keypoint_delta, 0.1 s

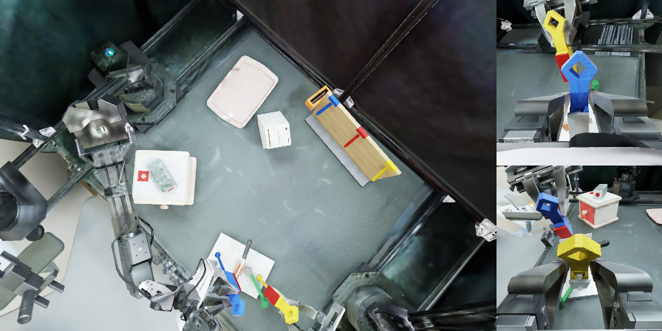R 93 695 -238, -80 33 50, 55 6 84, 22. L -37 688 -209, 76 58 -28, -47 21 -85, 22. Camera 885, 0 99 14, 100 0 0

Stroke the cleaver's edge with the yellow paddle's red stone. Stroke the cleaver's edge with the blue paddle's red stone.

R500500500512501518488499481 L483510485510497519491503481
